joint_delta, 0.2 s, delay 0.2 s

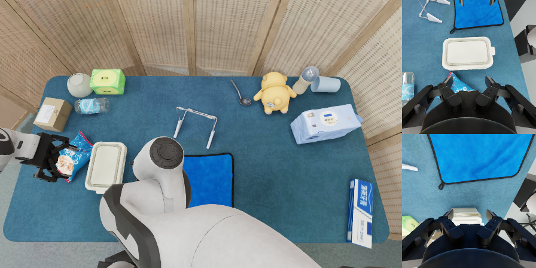R joints 29 15 24 -133 34 162 62, 349 224 131, -2 41 -91, -100 -5 0, 85. L joints 5 7 35 -138 -29 124 103, 364 467 120, 2 -43 -90, -100 -5 0, 85. Camera 246 8 849, 35 4 -94, 12 -99 0

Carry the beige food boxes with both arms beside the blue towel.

R518572503560492529508500 L511543495522463488533500
